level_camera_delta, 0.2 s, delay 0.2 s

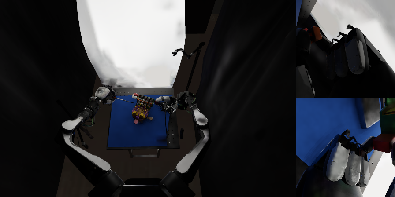R 66 1125 671, -83 0 56, 4 -100 6, 24, tips 47 98 66, 49 47 72, 27 75 4, 40 74 -11, 54 71 -26. L -244 1110 699, 88 48 4, 23 -49 84, 10, tips 31 -92 69, 27 -57 71, 13 -73 13, 26 -76 -3, 41 -77 -14. Camera 1206, 0 85 53, 100 0 0

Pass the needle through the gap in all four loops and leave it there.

R504498497501501501476t500500500i500501500 L500500500500500500490t500500500m500500500
